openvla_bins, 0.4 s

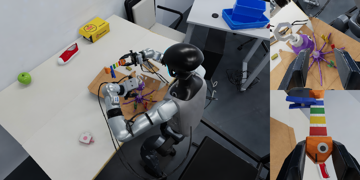R -74 -161 1064, -91 34 -23, -22 -88 -43, 34. L 6 2 935, 69 2 73, 29 91 -29, 37. Camera 958, 0 -59 -81

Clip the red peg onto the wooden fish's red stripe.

128 128 128 128 128 128 62 141 135 126 131 108 182 120
